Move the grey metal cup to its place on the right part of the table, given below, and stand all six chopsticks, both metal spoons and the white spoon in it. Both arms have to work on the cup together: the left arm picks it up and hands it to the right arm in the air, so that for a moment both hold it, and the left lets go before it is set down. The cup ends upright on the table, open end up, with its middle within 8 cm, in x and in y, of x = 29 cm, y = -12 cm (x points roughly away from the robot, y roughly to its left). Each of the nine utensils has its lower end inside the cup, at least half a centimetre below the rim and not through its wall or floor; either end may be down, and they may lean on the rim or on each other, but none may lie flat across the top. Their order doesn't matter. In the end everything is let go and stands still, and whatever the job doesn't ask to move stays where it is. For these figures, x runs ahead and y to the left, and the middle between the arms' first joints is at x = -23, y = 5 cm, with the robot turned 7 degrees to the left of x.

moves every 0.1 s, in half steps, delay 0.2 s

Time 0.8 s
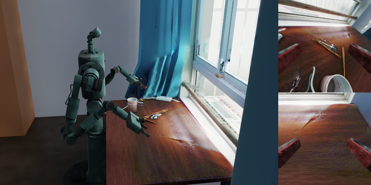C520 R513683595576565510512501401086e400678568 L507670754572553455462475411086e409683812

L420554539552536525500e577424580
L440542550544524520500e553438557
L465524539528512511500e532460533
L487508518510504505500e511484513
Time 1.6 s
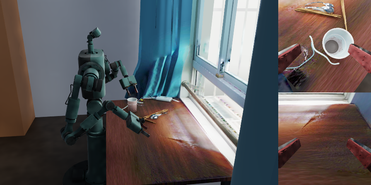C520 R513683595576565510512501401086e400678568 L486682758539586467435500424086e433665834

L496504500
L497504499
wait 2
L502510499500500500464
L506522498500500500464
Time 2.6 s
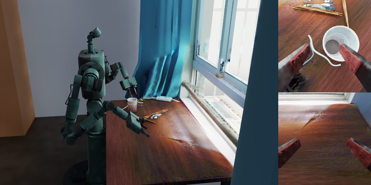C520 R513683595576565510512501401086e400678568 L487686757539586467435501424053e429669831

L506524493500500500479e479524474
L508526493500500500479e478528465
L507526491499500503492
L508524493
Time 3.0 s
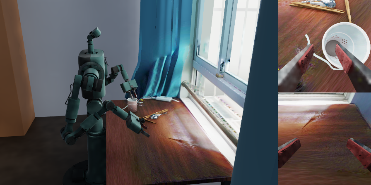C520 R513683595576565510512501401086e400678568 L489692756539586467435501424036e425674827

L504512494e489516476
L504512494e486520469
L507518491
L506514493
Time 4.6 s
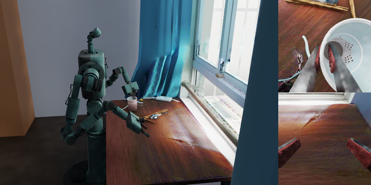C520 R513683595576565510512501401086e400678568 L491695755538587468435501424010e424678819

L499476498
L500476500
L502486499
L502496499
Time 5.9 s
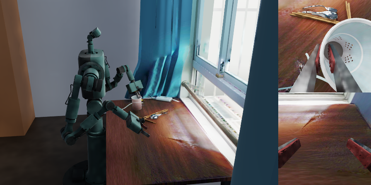C520 R513683595576565510512501401086e400678568 L503690745539586469438500422010e437678805

L583470409e574464419
L570468414e564460425
L555468424497498499490e551462436
L539472440e537468452
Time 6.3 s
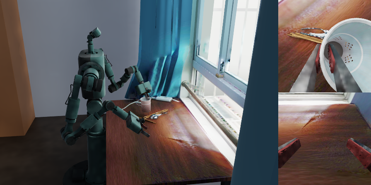C520 R513683595576565510512501401086e400678568 L521686726539586468439498420010e452672789

L523482464e523478470
L508490486e510490488
hold
hold
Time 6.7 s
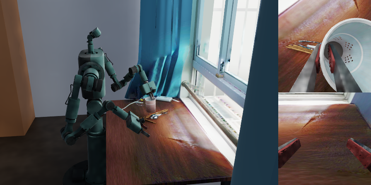C520 R513683595576565510512501401086e400678568 L528681716540586468440498420010e459666780

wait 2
L502502495e502496495
L512504481e508492486
L523504464e514484474
L531506446499500503490e517478461
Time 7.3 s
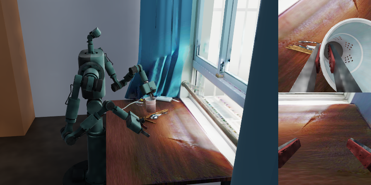C520 R513683595576565510512501401086e400678568 L529681715540586468440497420010e460665778

L536508431e520472450
L537508422e519466444
L537508418500504500490e519460442
L533508413e517456438
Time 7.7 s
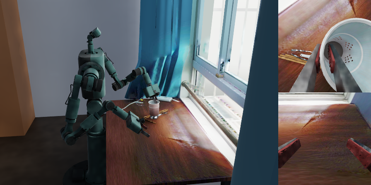C520 R513683595576565510512501401086e400678568 L535684702538586467440496420010e464660770

L528506410502504499490e515452437
L523506414e511450438
L516508423501504497490e507452444
L509504428503506497490e504454449
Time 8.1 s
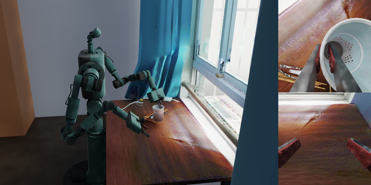C520 R513683595576565510512501401086e400678568 L542686683537587467438496421010e467651757

L505506440504506499490e501456452
L503502452503504497490e500464461
L500500466e498474473
L499500481e499484485
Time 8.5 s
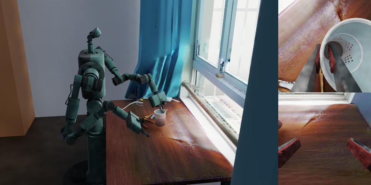C520 R513683595576565510512501401086e400678568 L544688669537587467436499423010e468642746

L500500494e500492494
hold
hold
hold
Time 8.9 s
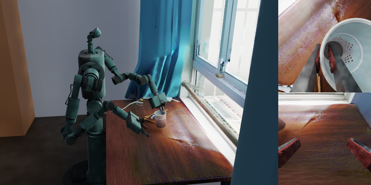C520 R513683595576565510512501401086e400678568 L544688666538587468435500424010e468639743

hold
R503502503e501500502
R514504510500500496500e500502504
R526506518501498491500e497502508
R534510528502498489500e498502511
R542512538503496484500e497504516
R544516548502494482500e496504519
R543518558501492480500e499504520
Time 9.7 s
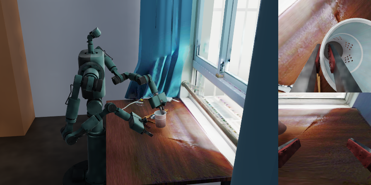C520 R519685600580558512514501401086e400678570 L544688666538587468435500424010e468639743

R541520570503488480500e500506522
R534522579503484480500e498506524
R525522589503482480500e498504524
R516520594505480479500e498504524
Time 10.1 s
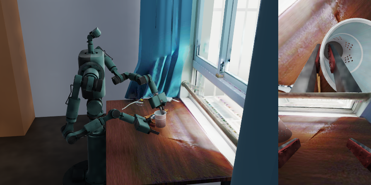C520 R528689614587545520522500402086e400679575 L544688666538587468435500424010e468639743

R504522597506478481500e500504523
R494522598504476483500e500504522
R488520592505478485500e501504521
R484518581507480489500e500502517
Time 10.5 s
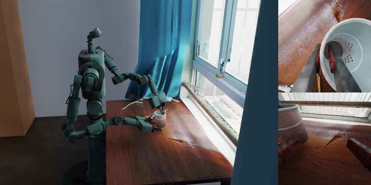C520 R531693635588531535537499407086e400680580 L544688666538587468435500424010e468639743

R481514569503482492500e501502515
R483508551504486494500e500502511
R489506528503492497500e500500504
R495504510e499500503
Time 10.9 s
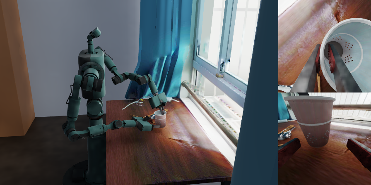C520 R527696651584523549551499414086e400681583 L544688666538587468435500424010e468639743

R499500503
hold
hold
hold
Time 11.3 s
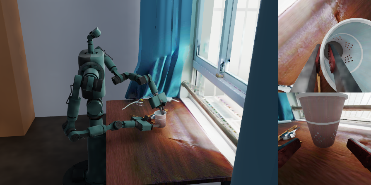C520 R526697654583521551553500415086e400681584 L544688666538587468435500424010e468639743

R508500505
R518500513
R520500514
R520500514
R520500514
R522498513
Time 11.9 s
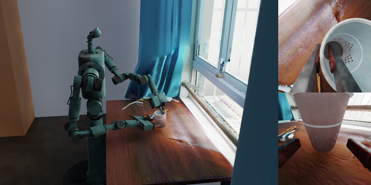C520 R529697656583521551553499415086e404682585 L544688666538587468435500424010e468639743

R522498513 Le492502490
R522500513 Le491502488
R520500514e528506500
R520498514e528506500
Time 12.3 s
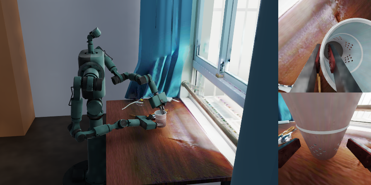C520 R534697659583521551553499415086e409684587 L545687666539586468435500424010e467639743

R514498508499500498474
R503500501499500498474
R500500500500500500483
R500500500500500500483
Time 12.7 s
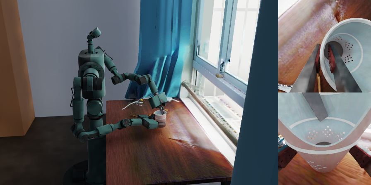C520 R537697661583521551552500415078e413685588 L544687666539587468435501424010e467639742

R500500500500500500483
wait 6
L500500500500502500515
L500500500500502500515
L502500499500500500507
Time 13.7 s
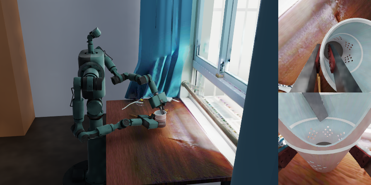C520 R537697661583521551552500415078e413685588 L544687666539586468435501424014e467639742

hold
hold
hold
R501508497 L500494500
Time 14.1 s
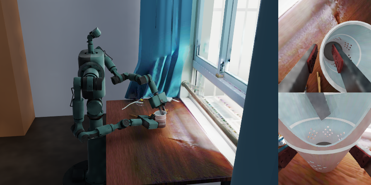C520 R537697661583521551552500415078e413685588 L545687666539586468435500424024e467639742

R500518496 L500488500
R499522496 L498486501
R499522496 L498484501
R500520496 L498486501500500500528
R500520496 L498486501500500500528
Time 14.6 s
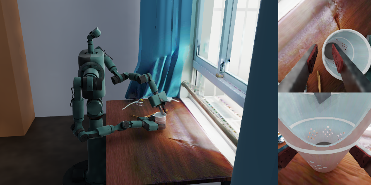C520 R537701661583521551553500415078e412685590 L544685666539586467435500424024e467639742

R500520496 L496486501500500500513
R500522496 L496486501
R499520498 L496486501
R500516500 L497486503
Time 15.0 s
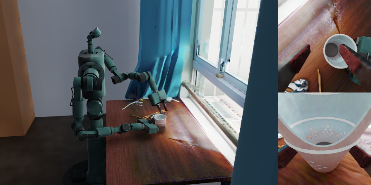C520 R537705660583521551553500415078e411685592 L544682666539586467435500424052e467638742

R500508500498500501514 L497486503
R499504498498500501509 L494486502
R492496495 L494486502
R486488490 L495488504
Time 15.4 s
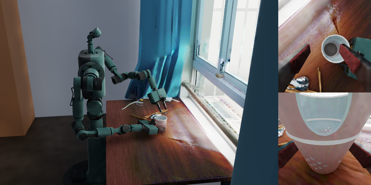C520 R537707660583521551553500415085e410684593 L543678666539586467435500424052e467638742

R482486487 L493486505
R481486488 L491486504
R481486490 L491488504
R483486489 L493488505
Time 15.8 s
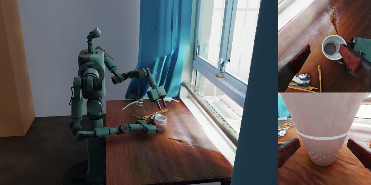C520 R534705658583521551553499415088e407684590 L542675667539586467435500424052e467638743

R482486487 L491486505
R481488488 L491486505
R481488488 L491486504
R482486487 L489486504
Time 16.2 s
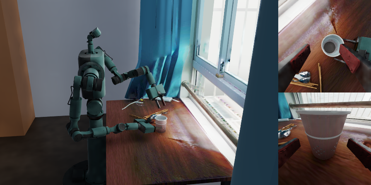C520 R530702655583521551553499415088e404682587 L540672668539586467435500424052e467639743

R491492493 L495494504
Le493502492
Le494502489
hold
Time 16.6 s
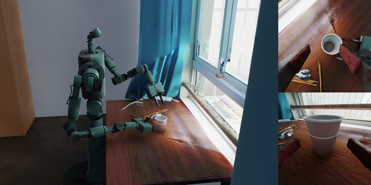C520 R528699654583521551553499415088e401681584 L538670669539586467435500424052e467640743

hold
hold
R496490484503498497500e494496483
R483462444507494491500e483484438
R465426408510488486500e471464389
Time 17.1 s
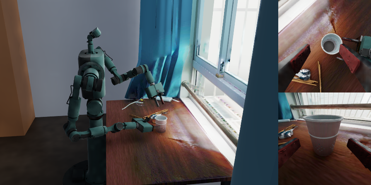C520 R527699653583520552553499415088e401680581 L538670669539586467435500424052e466640743

R445394401512478481500e467442363
R429378426510470481500e475428360
R430390456510468488500e484430384
R449428479503476492500e494450427
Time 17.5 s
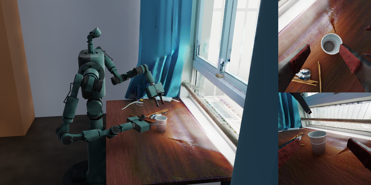C520 R519681636578506563563501422088e396673561 L538670669539586467435500424052e466640743

R480476493499492498500e498480473
R496496500
hold
hold
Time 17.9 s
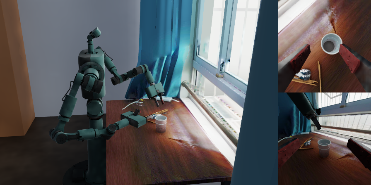C520 R510668631569501573573499431088e394664547 L538670669539586467435500424052e466640743

hold
L506504511501494502500e500498500
L527520543501476508500e502500506
L552538587499454513500e505504513
L564556625498436518500e506508521
L562570652498422522500e507508523
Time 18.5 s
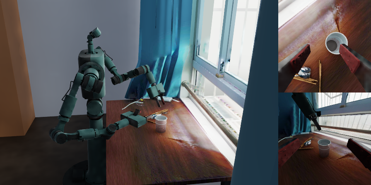C520 R510668631569501573573499431088e394664546 L542673675539588471445497416052e467641743

L552578671500416523500e507508525
L532584676502414523500e505508526
L512584669501416521500e503510525
L495576651503424518500e502508523
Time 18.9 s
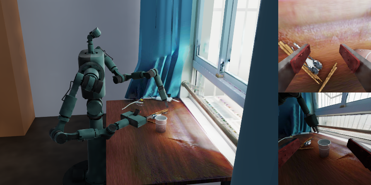C520 R510668631569501573573499431088e394664546 L554689709534594493504491400052e468642748

L485562623506438515500e503504520
L481546593504452511500e503502514
L487526552503472507500e501500508
L496510519501490504500e501498504
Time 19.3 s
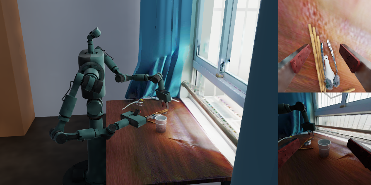C520 R510668631569501573573499431088e394664546 L553705740520597510555497416052e468644753

hold
hold
hold
hold
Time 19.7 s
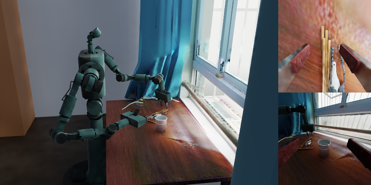C520 R510668631569501573573499431088e394664546 L552707745516598513562500422052e469644754

L498506505
L494512513
L495516515
L496518517
L496516517
L494516517
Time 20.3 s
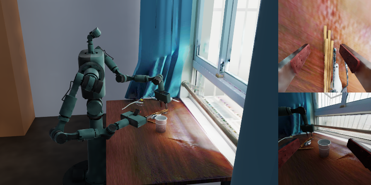C520 R510668631569501573573499431088e394664546 L551709747516598513562500422052e468646755

L495518510
L497520503
L499514503
L499508503
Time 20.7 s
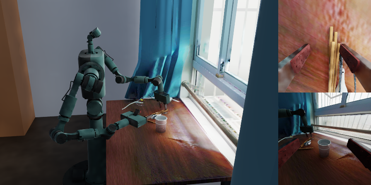C520 R510668631569501573573499431088e394664546 L550712750516598513562500422052e467649756

L496504506
L491502510
L489502511
L490502512
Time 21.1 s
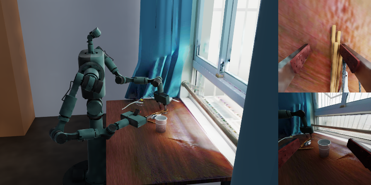C520 R510668631569501573573499431088e394664546 L550714751516598513562500422052e466650756

L497498503
L502496495
L507494491
L509496490
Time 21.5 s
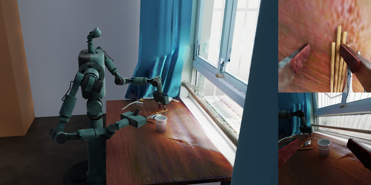C520 R510668631569501573573499431088e394664546 L549714752516598513562500422052e465652756

L508496493
L506496493
L506498493
L503500497
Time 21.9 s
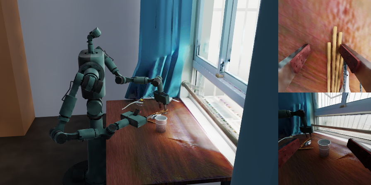C520 R510668631569501573573499431088e394664546 L550713751516598514562501422052e466650756

L503498497
L504498494
L504498494
L504498494
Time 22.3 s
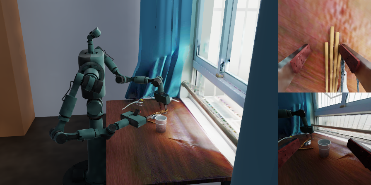C520 R510668631569501573573499431088e394664546 L551713750516598514562501422052e467648756

L504498494
L507498495
L505498496
L506496493
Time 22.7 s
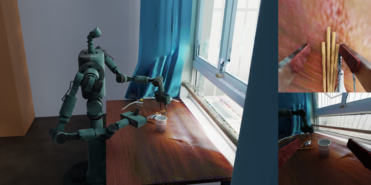C520 R510668631569501573573499431088e394664546 L551713749516598514562501422052e468646756

L505494492
L504496494
L502498499
hold
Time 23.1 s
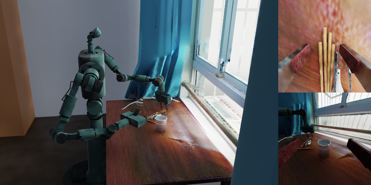C520 R510668631569501573573499431088e394664546 L553712747516598514562501422052e469644756

hold
L501506497500502500495
L500512496500502500495
L501514497
L502514499
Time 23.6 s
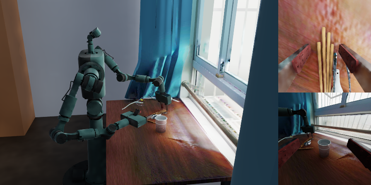C520 R510668631569501573573499431088e394664546 L553713747516598513562501421049e470644756

L503512501
L501510502
L501508502
L501506502
